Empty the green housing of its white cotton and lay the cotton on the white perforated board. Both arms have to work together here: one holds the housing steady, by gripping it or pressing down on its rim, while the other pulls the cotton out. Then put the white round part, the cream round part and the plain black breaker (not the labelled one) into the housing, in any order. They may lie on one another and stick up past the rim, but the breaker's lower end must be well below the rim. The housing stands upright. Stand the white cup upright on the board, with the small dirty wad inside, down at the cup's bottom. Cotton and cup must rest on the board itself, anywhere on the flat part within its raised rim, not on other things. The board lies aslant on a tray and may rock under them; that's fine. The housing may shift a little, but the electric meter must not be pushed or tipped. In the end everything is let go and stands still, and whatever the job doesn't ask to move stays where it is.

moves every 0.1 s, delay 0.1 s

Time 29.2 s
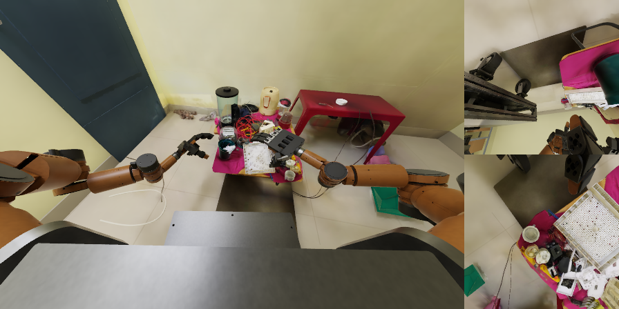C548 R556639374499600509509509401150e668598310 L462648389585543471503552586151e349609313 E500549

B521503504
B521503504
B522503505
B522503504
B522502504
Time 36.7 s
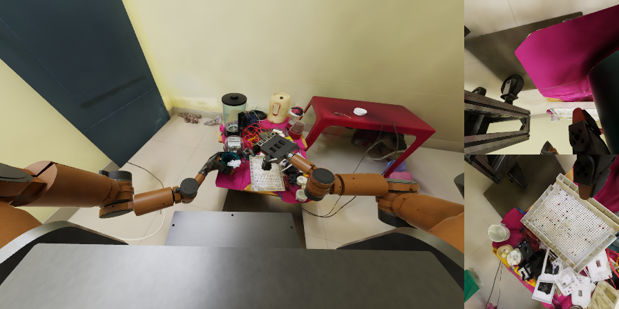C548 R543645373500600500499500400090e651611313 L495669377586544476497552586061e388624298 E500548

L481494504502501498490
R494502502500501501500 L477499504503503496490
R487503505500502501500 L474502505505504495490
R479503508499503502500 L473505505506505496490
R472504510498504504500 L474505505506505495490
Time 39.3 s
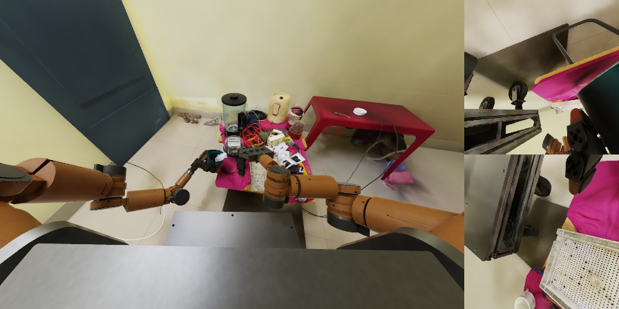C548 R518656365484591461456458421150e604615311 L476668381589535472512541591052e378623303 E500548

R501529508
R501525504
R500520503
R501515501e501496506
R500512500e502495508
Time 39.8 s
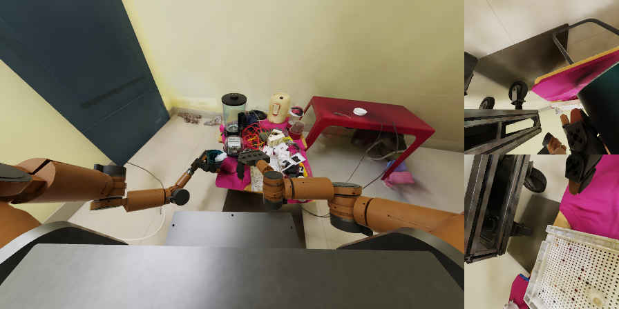C548 R518671368484590461456458421150e605615311 L476668381589535472512541591052e378623303 E500548

R501510501
R497504498498501498500
R494500495495503497500
R500500500500500500500 B500500500
R500500500500500500500
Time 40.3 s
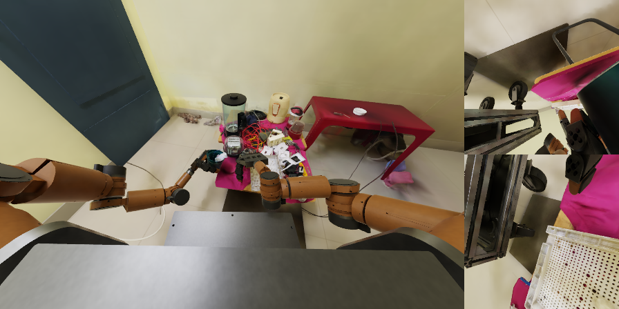C548 R516672368484591461456458421150e603614312 L475668381589535473512541591052e378623303 E500548

R504507498496503496500
R501500502
R504501503
R502501501
hold
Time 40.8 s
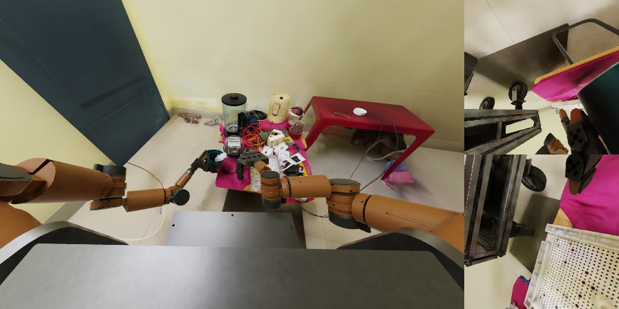C548 R519673368486590458453457423150e603613312 L476668381589535472512541591052e378623303 E500548

hold
R497498499
R494496497498500500500
R493495494495500495500
R494495492494501490500
R490491490493501492500e471478508
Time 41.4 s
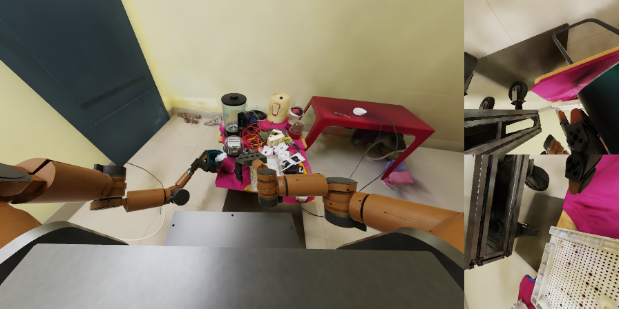C548 R517672366493588452448456427150e597610313 L476668381589535472512541591052e378623303 E500548

R490490489492502494500e474476508
R491490490494502497500
R490490488494502500500
R494494485496501500500
R495497483498499500500
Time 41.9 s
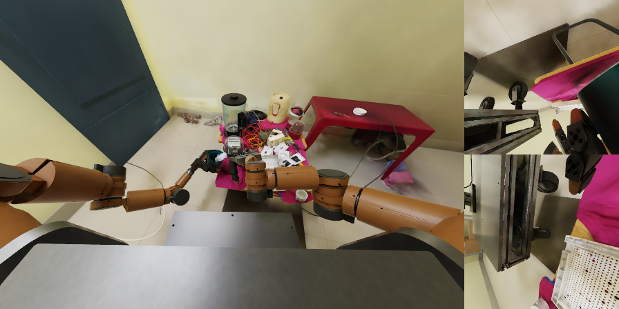C548 R513668359496582442443451434150e587602315 L476668381589535472512541591052e378623303 E500548

R496499483e501497504
R497499483499498500500e502497505
R499498484499496499500
R498499483498497500500
R498498483498498500500
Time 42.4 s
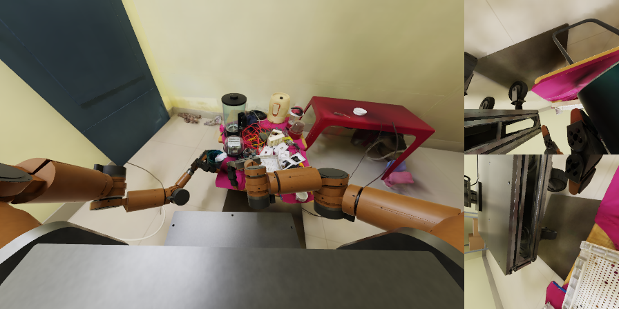C548 R511667350499580440446449433150e587602315 L476668381589535472512541591052e378623303 E500548

R498498483498498500500
R498499485498498500500
R498499487499498500500e501497505
R499499493e501496506
hold
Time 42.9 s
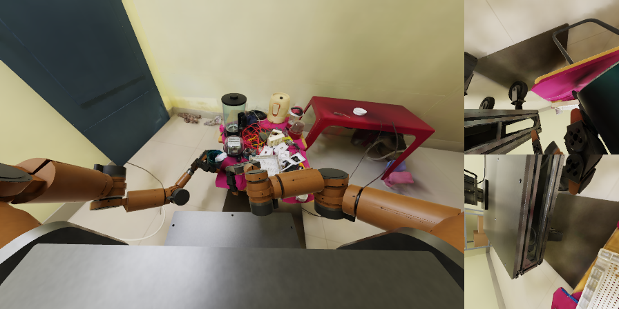C548 R510666342501578438448447433150e587602315 L476668381589535472512541591052e378623303 E500548

hold
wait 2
R498500496499499500500
R495499492
R496497489499499500500
R498497487498498499500
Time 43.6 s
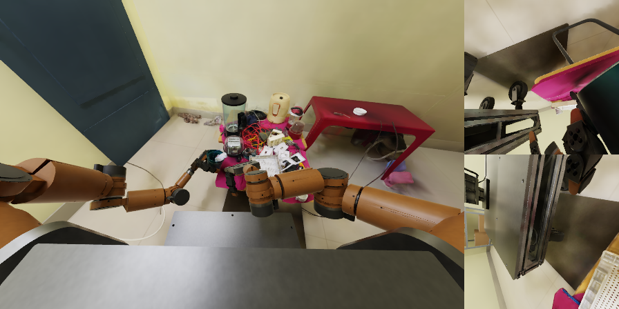C548 R509665339502577437449446433150e586601315 L476668381589535472512541591052e378623303 E500548

R498497487
R497497487499498500500
R498498488498498500500e500496504
R499498490498498500500e500496505
R500498496
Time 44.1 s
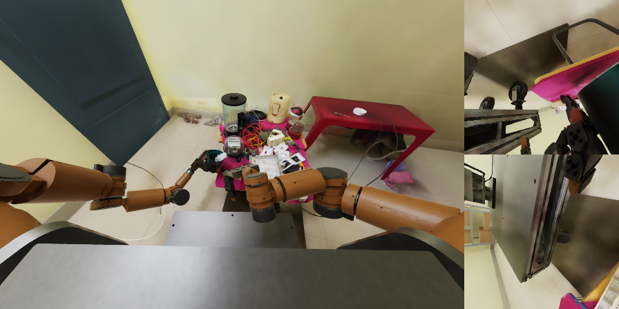C548 R508663332505575434451445433150e585601315 L476668381589535472512541591052e378623303 E500548

hold
hold
hold
R501501496
R501501492
R501501490
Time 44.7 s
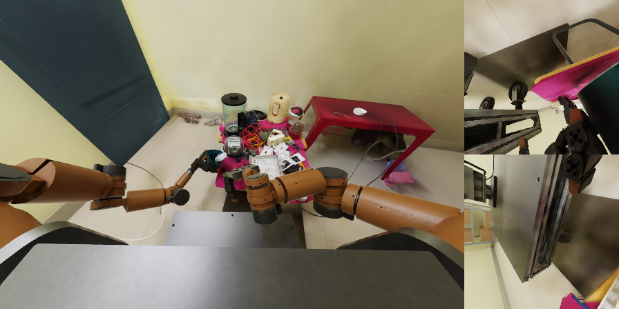C548 R509663331506575434451444433150e585601315 L476668381589535472512541591052e378623303 E500548

R502501489
R502501489
R502501489
R502501490
R501501491
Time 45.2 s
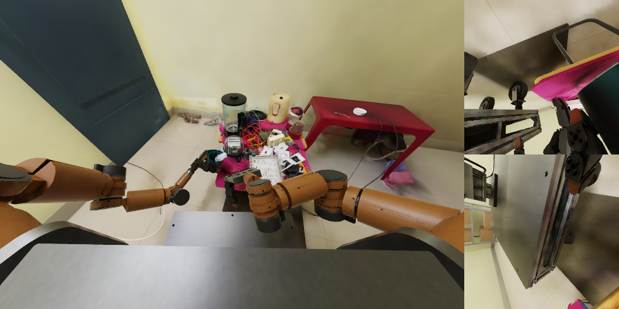C548 R510664325506575434451444433150e586602313 L476668381589535472512541591052e378623303 E500548

R500495500e500494506
R500489507e499490510
R500481511502499501500
R500475511503498502500
R501485519509492504485
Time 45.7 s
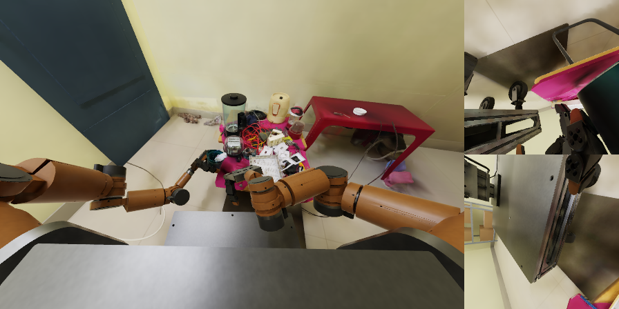C548 R510658327506576435453445431150e587600316 L476668381589535472512541591052e378623303 E500548

R502497526515486507485
R505504529519483508483
R506507532521481508483
R507509533520481507484
R507509533520481508484e554512505
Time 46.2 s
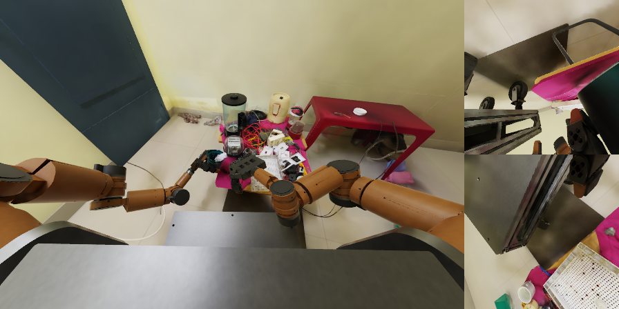C548 R510656342508594466485468407111e605602324 L476668381589535472512541591052e378623303 E500548

R507508531520482508486e551510501
R508509528518485506486
R506507522513489503495
R505505514508493502500
R502501507503497501500
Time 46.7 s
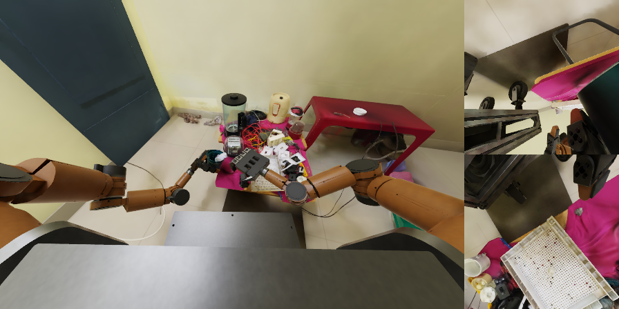C548 R512659356499600500517500402083e626604326 L476668381589535472512541591052e378623303 E500548

R502501502
Re501504497
hold
hold
hold
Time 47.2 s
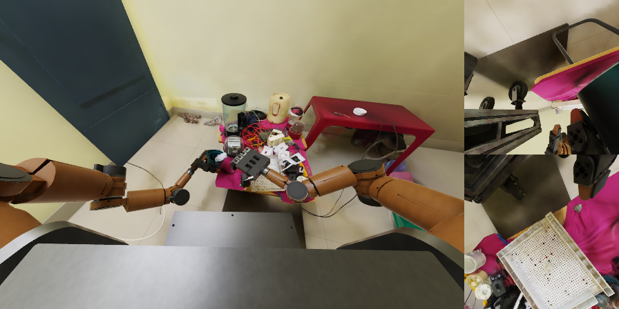C548 R513659357500600500517500402083e628604326 L476668381589535472512541591052e378623303 E500548

hold
hold
R504496501501499500500
R507492501501498500500
R516482501502496501500
R523473502503494501500
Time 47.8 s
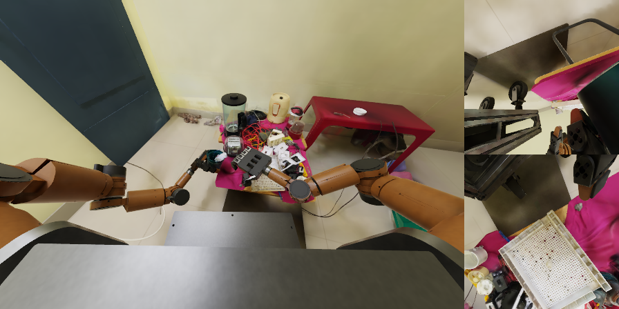C548 R516655357499600502522502402083e634601328 L476668381589535472512541591052e379622304 E500548

R526469505503493500494 L506501499500502500500
R527466506502491500494 L511501498500504499500
R514469512501488499500e533479502 L518500497501507499494
R501473519500485497500e519482503 L524501497501509499494
R487480524499484495500 L526501497501509498493
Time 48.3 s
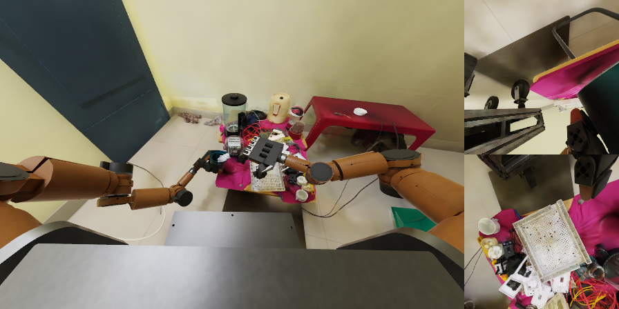C548 R525638360501600503543502410077e647593331 L482669380587533464522541589049e388621306 E500548

R475484529498483494500 L528499496502509498495
R469488527497482494500 L523503497502508498494
R467489528497484494500 L521505497501506498500
R468491522496485496500 L518505498500503499500
R470491519497486496500 L516505497
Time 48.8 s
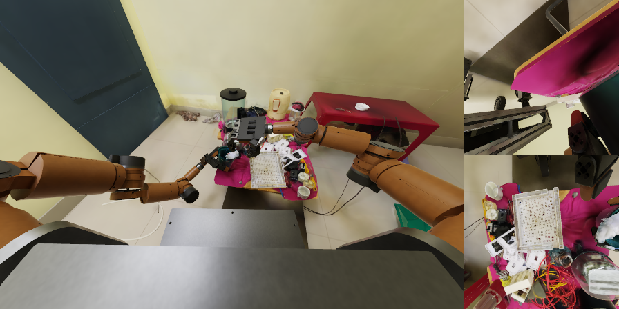C548 R513626369513599500567491426077e634590331 L496663374582531453535538586046e400617307 E500548

R479493512497491497500 L514503497500501500507e507507498
R500500500500500500500 L500500500500500500500
R500500500500500500500 L500500500 B500500500
R497499504 L498502500
R497498500
